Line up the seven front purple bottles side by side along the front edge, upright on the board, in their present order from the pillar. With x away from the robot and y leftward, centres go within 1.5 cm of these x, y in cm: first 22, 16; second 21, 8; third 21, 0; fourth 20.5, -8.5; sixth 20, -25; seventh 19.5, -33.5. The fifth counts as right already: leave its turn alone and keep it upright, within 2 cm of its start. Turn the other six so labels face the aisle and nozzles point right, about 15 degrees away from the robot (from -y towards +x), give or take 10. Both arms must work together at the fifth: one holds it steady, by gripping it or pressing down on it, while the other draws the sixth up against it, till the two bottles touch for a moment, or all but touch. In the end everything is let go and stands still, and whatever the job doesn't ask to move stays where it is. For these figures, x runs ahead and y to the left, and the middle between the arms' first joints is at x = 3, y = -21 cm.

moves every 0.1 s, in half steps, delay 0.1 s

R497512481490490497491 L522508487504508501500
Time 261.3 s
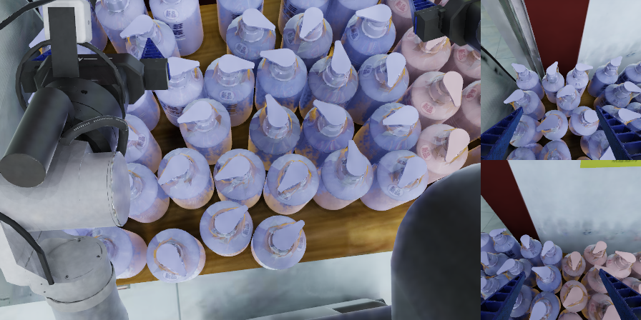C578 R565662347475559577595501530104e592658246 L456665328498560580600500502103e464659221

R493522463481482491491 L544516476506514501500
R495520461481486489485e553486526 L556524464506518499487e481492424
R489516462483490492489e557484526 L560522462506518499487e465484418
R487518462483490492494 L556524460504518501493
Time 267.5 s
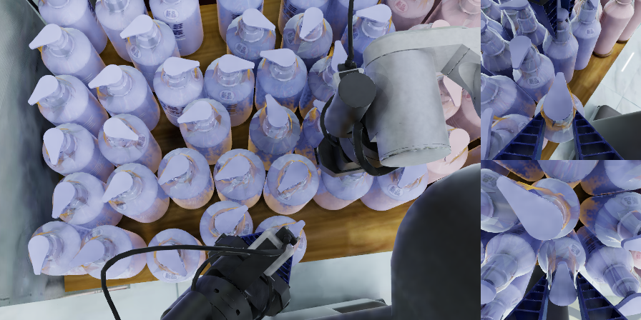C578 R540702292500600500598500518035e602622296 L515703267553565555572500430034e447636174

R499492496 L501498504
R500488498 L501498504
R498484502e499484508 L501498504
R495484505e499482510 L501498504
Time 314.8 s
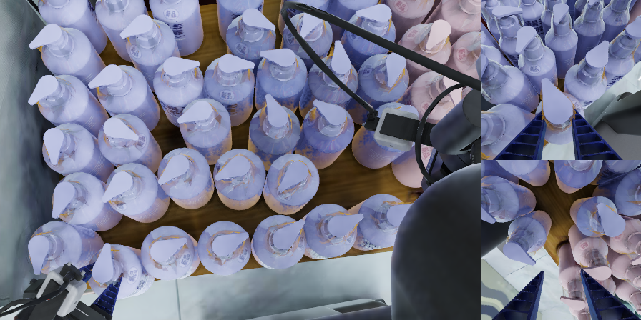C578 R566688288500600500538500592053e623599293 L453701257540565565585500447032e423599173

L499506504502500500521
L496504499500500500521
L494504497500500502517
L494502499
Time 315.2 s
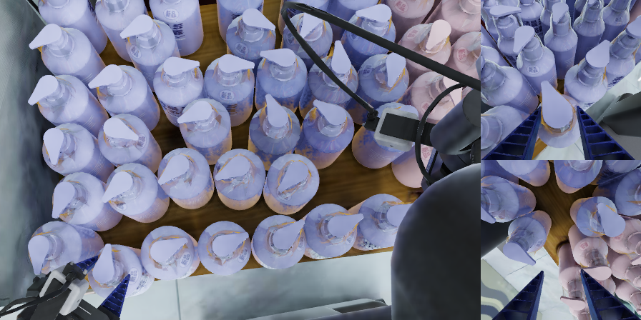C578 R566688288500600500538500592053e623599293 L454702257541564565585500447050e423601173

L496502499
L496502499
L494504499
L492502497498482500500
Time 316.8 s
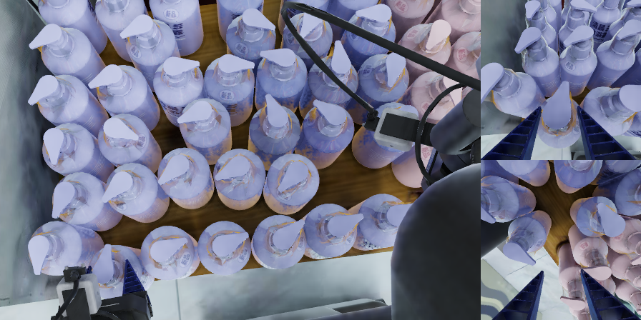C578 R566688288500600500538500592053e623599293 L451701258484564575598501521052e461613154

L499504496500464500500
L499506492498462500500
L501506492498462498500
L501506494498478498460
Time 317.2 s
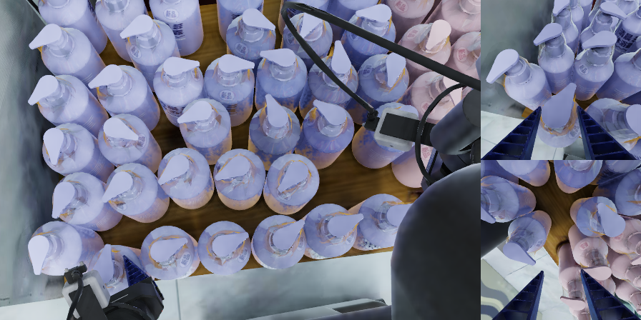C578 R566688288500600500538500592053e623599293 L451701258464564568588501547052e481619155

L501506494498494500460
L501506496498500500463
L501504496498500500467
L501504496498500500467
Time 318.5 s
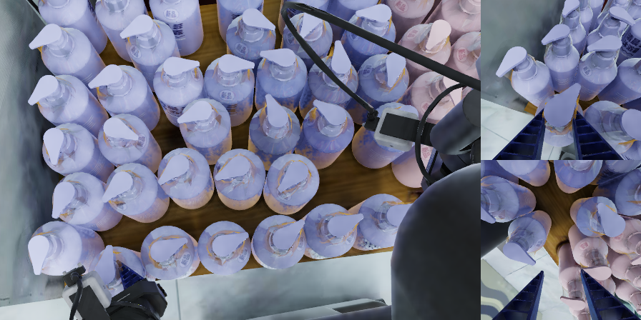C578 R566688288500600500538500592053e623599293 L451699257460565565585500552034e484618155

L499498504502516500490
L499498506500530500490
L493500505500534502490
L495498509502536502490
L497498508500534500490
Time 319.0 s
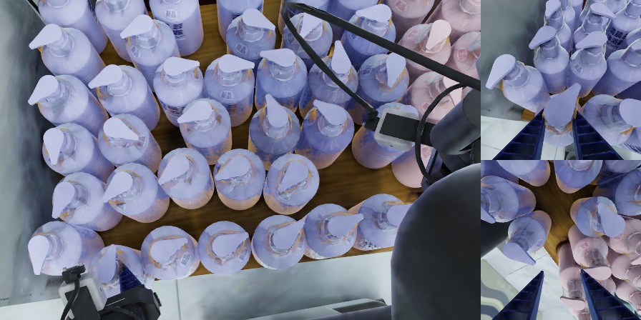C578 R566688288500600500538500592053e623599293 L451699258475564572594500533034e468614154

L495500505500534500490
L497498508502536500490
L495500505500534502490
L497500506500534502490
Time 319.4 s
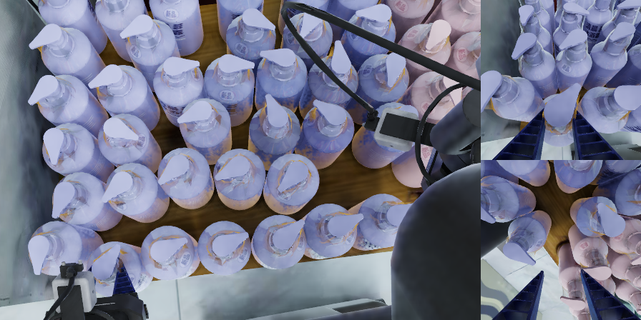C578 R566688288500600500538500592053e623599293 L451699259494564576600500507034e449609157

L499500508500534500490
L497500508500534500490
L497500508500534500490
L497500506500534500490
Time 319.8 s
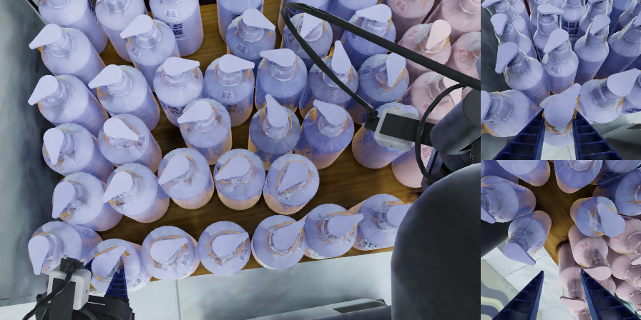C578 R566688288500600500538500592053e623599293 L452699260514564575598500481034e434603164

L497498506500534502490
L497500508500532502490
L499500508500532500490
L497504506500518500490
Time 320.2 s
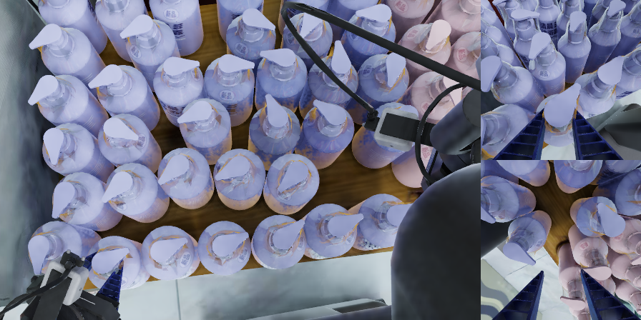C578 R566688288500600500538500592053e623599293 L453699261533565569590500457034e424600172

L493510505
L498512502
L498506502
L498506502
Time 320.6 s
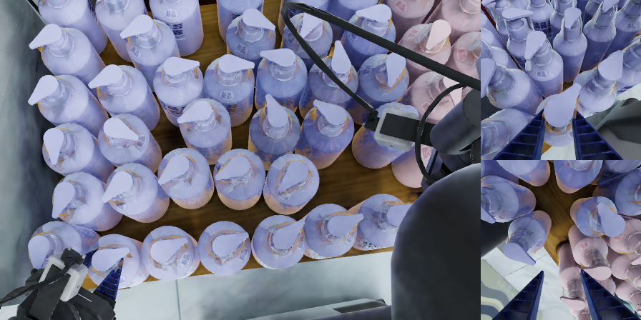C578 R566688288500600500538500592053e623599293 L453701261536565567588500453034e422600175

L498510502
L498508500
L497508495500500500519
L497508493498500500519
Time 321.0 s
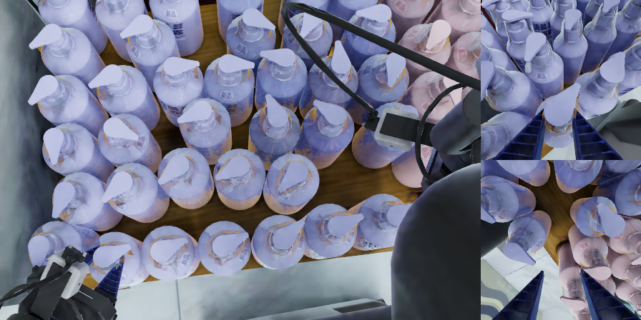C578 R566688288500600500538500592053e623599293 L453701262537564568588500452035e422602175

L495508493498498500516
L494504497
L494504497
L494504497
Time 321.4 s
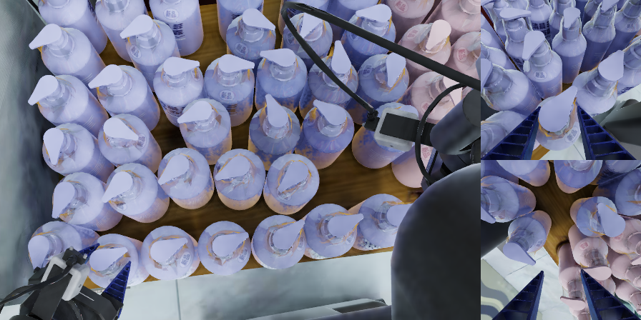C578 R566688288500600500538500592053e623599293 L453702262537564568588500452051e422602175

L494504497
L496502499
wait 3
L486496484502494500492
L476492470502486498492
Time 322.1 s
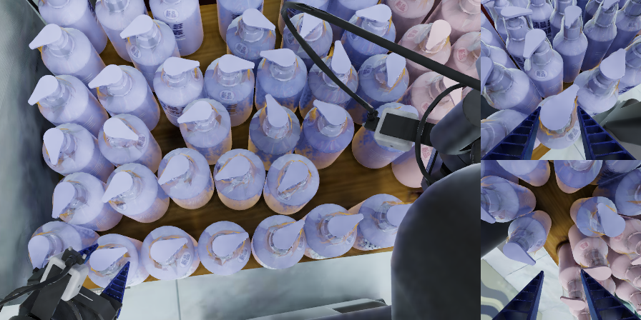C578 R566688288500600500538500592053e623599293 L452702261536564568588500453050e423602174

L471492463502482498500
L473488466504482499500
L471488463504478499500
L467486461502478500500
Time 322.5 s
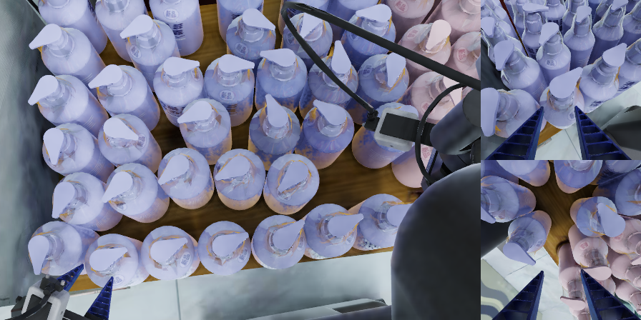C578 R566688288500600500538500592053e623599293 L447700254528561574593500464045e433601164

L462484458502472500500
L460480458504468501500
L463480462502464500500
L462480468500464500500
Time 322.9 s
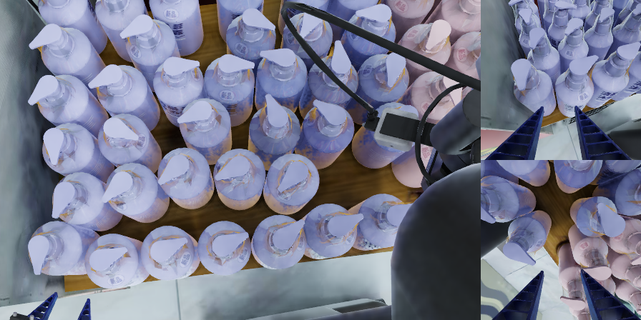C578 R566688288500600500538500592053e623599293 L439696246511560579599501485045e447599155

L469482479498464500500
L474486486496462499500
L484488498496464499500
L489492505494464497500
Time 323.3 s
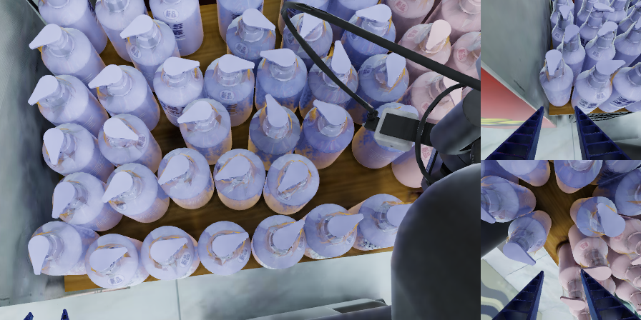C578 R566688288500600500538500592053e623599293 L433693242489561578599501513045e459597151

L496494516494464497500
L501498520494464497500
L506500529497464495500
L507502535497464495500
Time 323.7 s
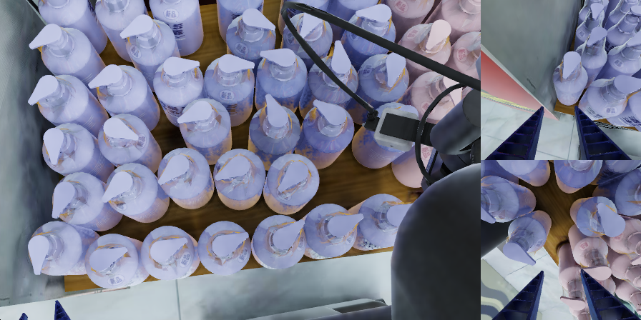C578 R566688288500600500538500592053e623599293 L431693243472565570593502536045e465599150

L508504540497464493500
L510506542497466493500
L510506540497468495500e544592531
L509504536499474496500e538582534
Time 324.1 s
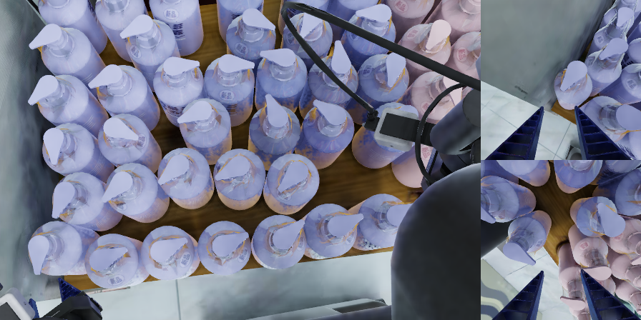C578 R566688288500600500538500592053e623599293 L431695249456570557580501560045e470613153

L506504529501480496500
L501502518500490500500
L502502514500490500500
L502504512500488500500e477528517
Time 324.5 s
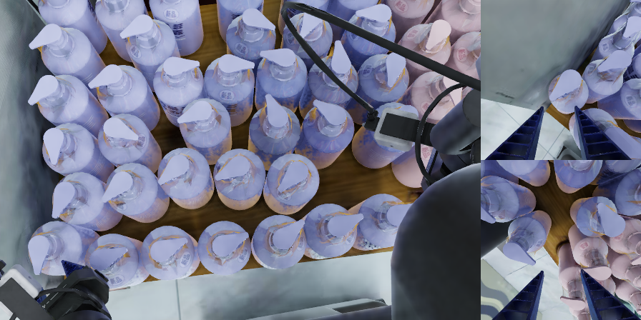C578 R566688288500600500538500592053e623599293 L432696255450571549570501571045e477626159

L504504515500490498500e463526517
L504506515500492498500
L502504512500490498500
L500504512500490500500e479526521
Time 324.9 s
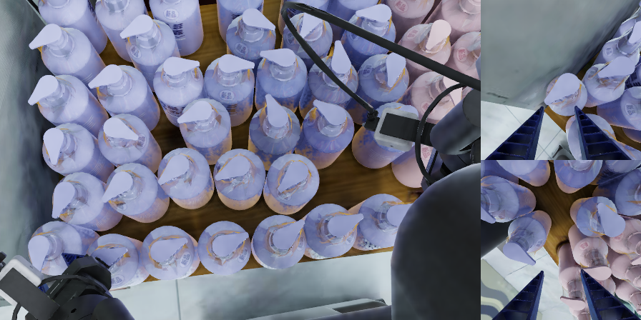C578 R566688288500600500538500592053e623599293 L432697257446572544564501577045e474632163

L501502510500492500500e463520517
L503502507
L501500504
hold
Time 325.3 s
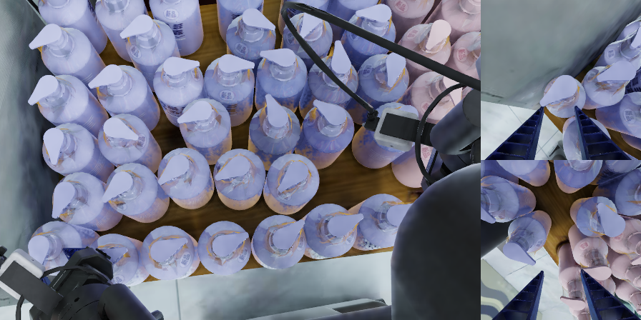C578 R566688288500600500538500592053e623599293 L432698258444572541559500580045e471637167

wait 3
L496508512500486500500
L495514523500470500500
L496514530502464498500e509566576
L490514525502466500500e489556575
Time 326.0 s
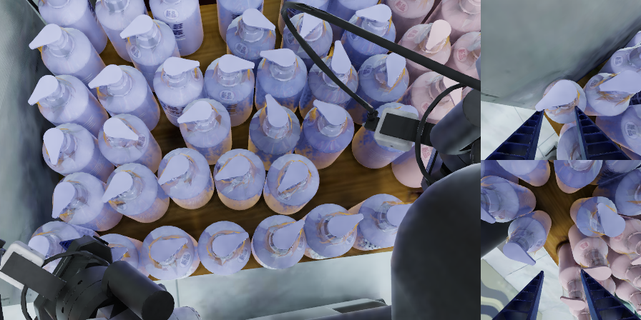C578 R566688288500600500538500592053e623599293 L431699261439572532547501588045e475644174

L483510520501472504500
L484510512502476502500
L483508506502480502500e477520537
L487504504502488502500e458512526
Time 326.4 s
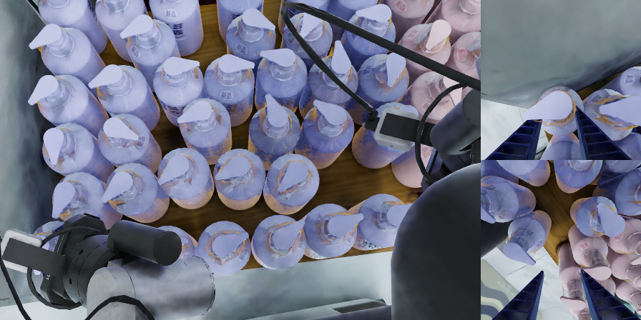C578 R566688288500600500538500592053e623599293 L428702263432571519527500596045e474652185

L495502505500498500460
L502502502500500498460
L500502500500500500468
L500502500500500500468
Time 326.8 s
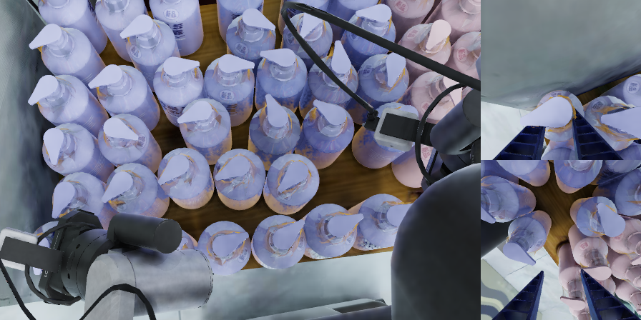C578 R566688288500600500538500592053e623599293 L427702264431570517524500597033e470653188

L502502500500500500468
L502490500
L500478500
L500480502e481500505
L497486506e481500505
L497492506
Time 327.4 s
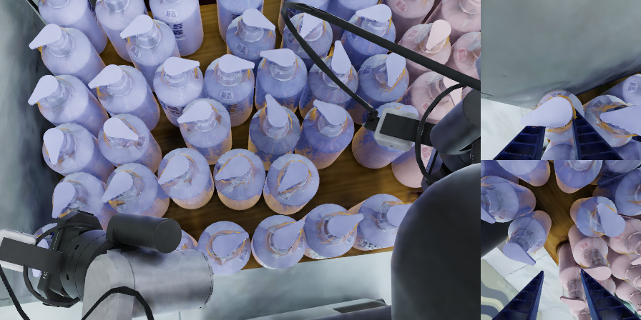C578 R566688288500600500538500592053e623599293 L427700263431571516524501597033e468653188

L497494506
L497494506
L497494504
L497494504
L497494504
L504494488502488500490
L510494473502476500490
L511498467500472500490
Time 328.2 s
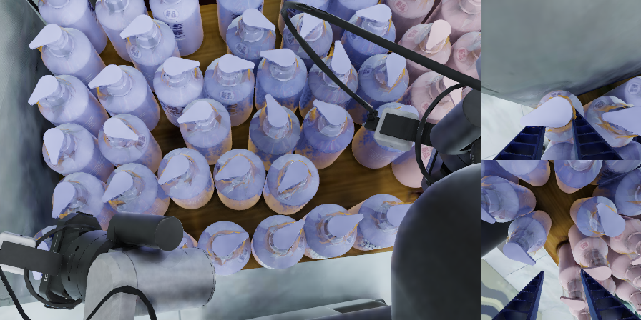C578 R566688288500600500538500592053e623599293 L428699261430571513518501598033e469653189

L507498467500472500490e514508516
L501506482500484500490e499504508
L498512500
L497514504
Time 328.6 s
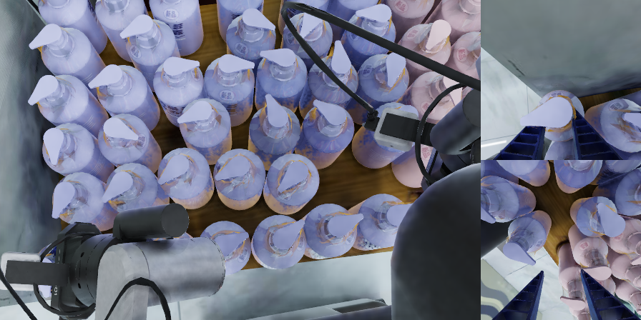C578 R566688288500600500538500592053e623599293 L429700256430571502504501600033e472654191

L498512502
L498506500502500502520
L500504500500500500520e490500499
L500504498498500500516e490500501
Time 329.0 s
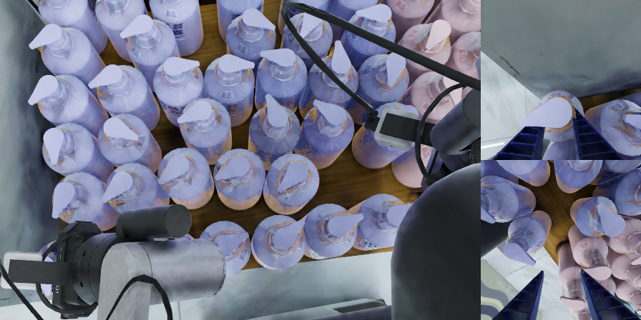C578 R566688288500600500538500592053e623599293 L429702257429570502504500600042e472654191

hold
hold
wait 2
L516494500501502496500
L530488500501504492500
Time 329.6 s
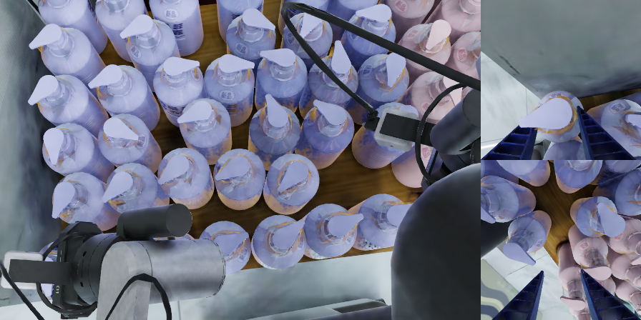C578 R566688288500600500538500592053e623599293 L429702256429571502504501600051e471654190

L531484492499516492500
L524484485499526494500
L511488481500534498500
L503492480500538500500
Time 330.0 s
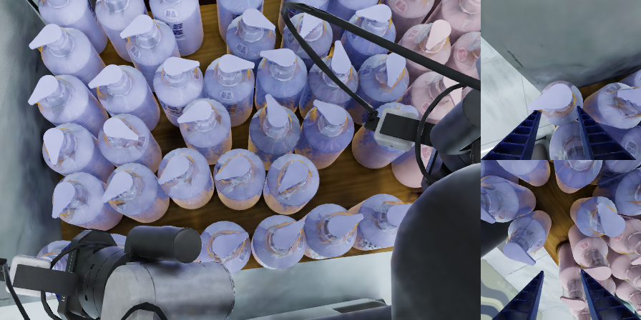C578 R566688288500600500538500592053e623599293 L434699255433573510514500599051e470652186

L501496478498538500500
L499496482498536500500
L496498483498536500500
L498500488500536500500
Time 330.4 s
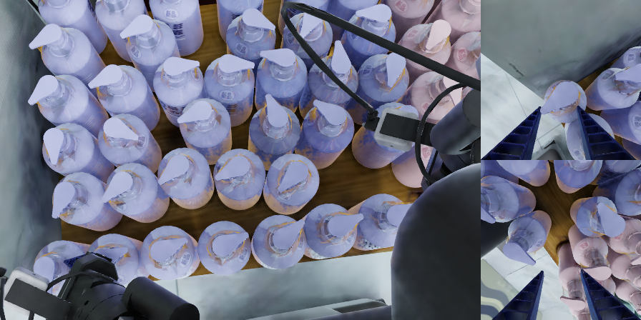C578 R566688288500600500538500592053e623599293 L434698252439573530544500590051e458637170

L495500491500536502500e453422461
L495502493500538502500
L496504497500538502500
L496508501498536502500
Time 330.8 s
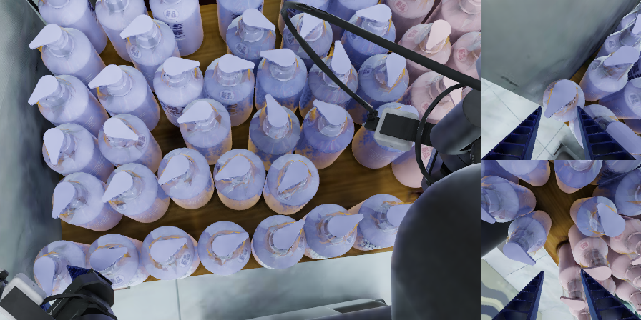C578 R566688288500600500538500592053e623599293 L433697252449572547568500573051e446621163

L492512513500534502500
L491514521500532502500
L487516518500520502500
L486514516502510500500
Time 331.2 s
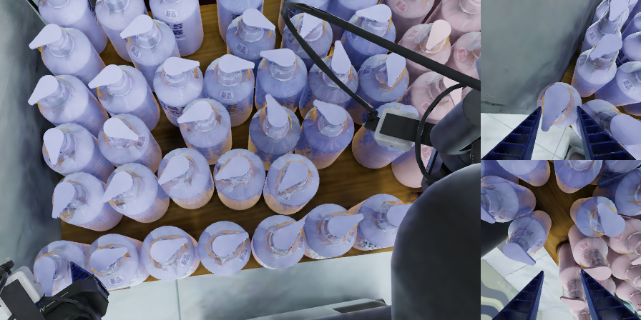C578 R566688288500600500538500592053e623599293 L432700255461571558583501555051e436612165

L488512514
L490508511500504500500
L495502505502502500460
L496500501500500502460e507502495
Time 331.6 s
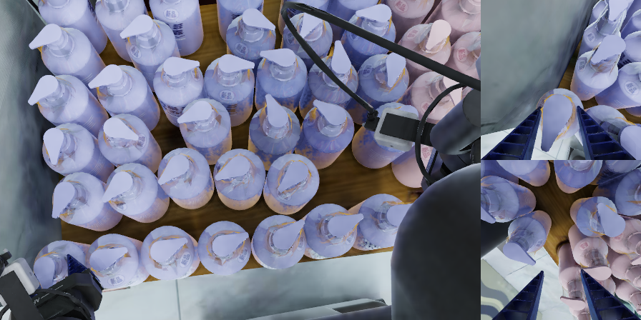C578 R566688288500600500538500592053e623599293 L431702258463571560586500552051e433612167

L498502500500500500463
L498502498500500500469
L498502498500500500469
L500500498500498500469
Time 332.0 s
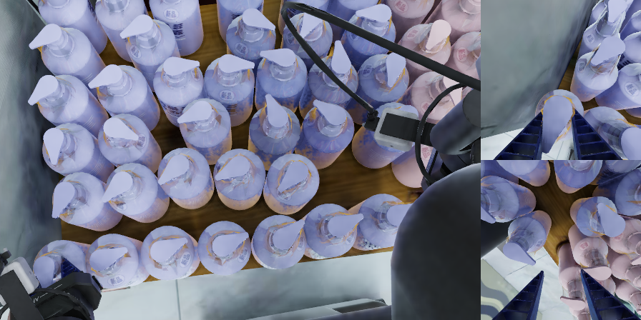C578 R566688288500600500538500592053e623599293 L430702258463570561586500551033e434613167

L500490498
L500478498
L500480502
L497486508
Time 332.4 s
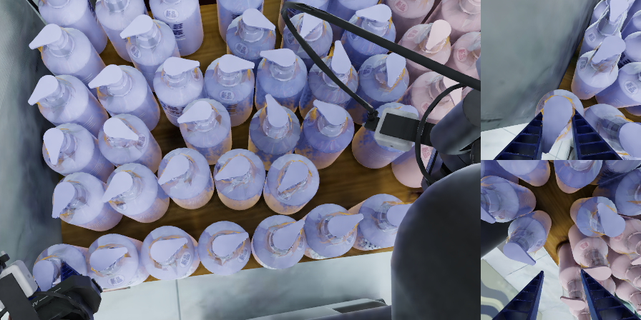C578 R566688288500600500538500592053e623599293 L430701257463571560585500552033e434611166

L497492506
L499494506
L499494506
L499494506
L499494506
L499494506
L498494502502486500490
L494496497500468500490
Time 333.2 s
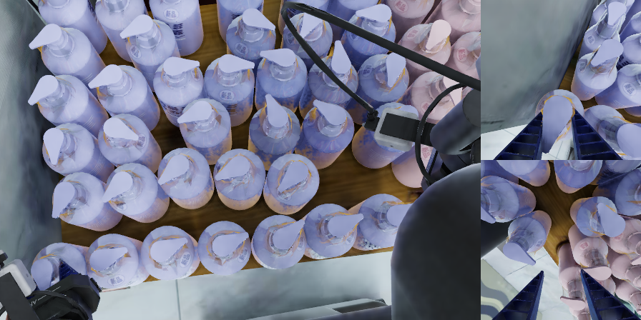C578 R566688288500600500538500592053e623599293 L430700257461571559584501554033e435612166

L499498496500462498490
L502496500502464498490
L502496500502464500490
L500496500502464500490
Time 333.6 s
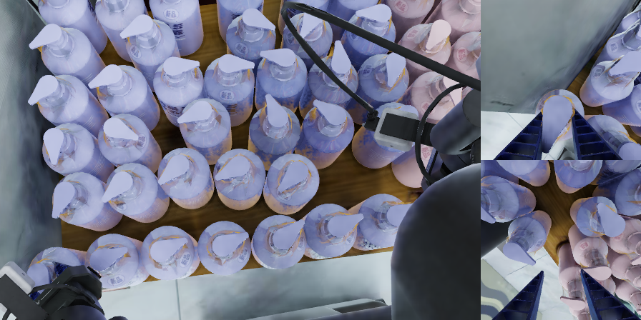C578 R566688288500600500538500592053e623599293 L429700255447571546566501575033e444624166

L500496500502464500490
L500496500502464500490e569566526
L502498498502462500490e568562534
L501498496502462502490
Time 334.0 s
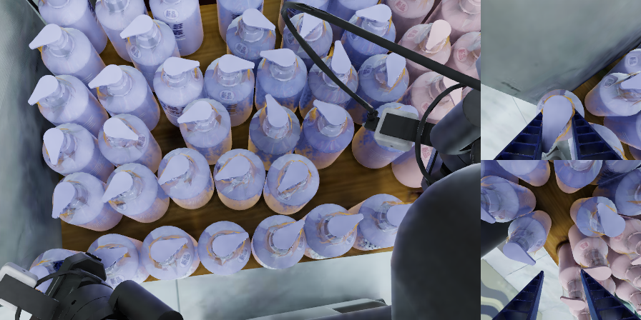C578 R566688288500600500538500592053e623599293 L429699254437571530543501590033e457638171

L502498498502464502490
L504500499502462500490
L502500498502462500490
L500498498502462500490
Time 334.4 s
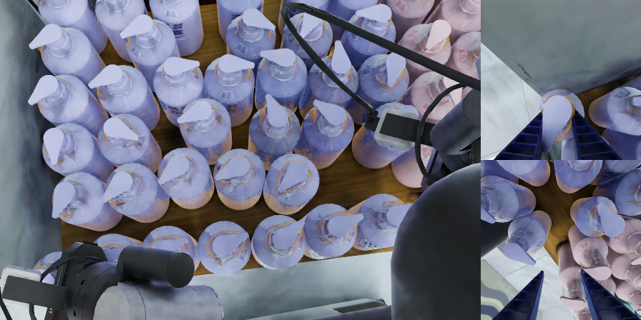C578 R566688288500600500538500592053e623599293 L430700252431571513520501598033e467648180

L500506498502478500490
L498512502
L498514500
L498512498
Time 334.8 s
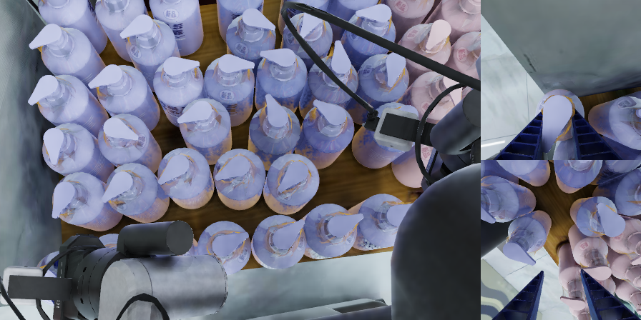C578 R566688288500600500538500592053e623599293 L430701252430571503504500600033e472652186

L498506500500500502521e490500503
L500504500498500502521e490500503
L502504498498500500516
L504504499
